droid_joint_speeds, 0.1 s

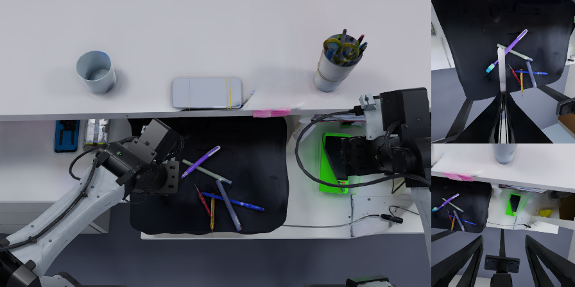R joints 7 76 91 -82 0 -2, 269 -277 294, 37 4 -93, 15 -99 2, 68. L joints -36 88 68 -54 6 -33, 252 103 144, 14 -25 -96, -9 -97 23, 8. Camera -2 10 1049, 36 -1 -93, 0 -100 1

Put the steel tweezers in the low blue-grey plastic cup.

[0.92, 0.37, -0.20, 0.13, 0.19, 0.57, 0.43, 0.77, -0.08, 0.66, -0.46, 0.76, -0.45, 0.96]
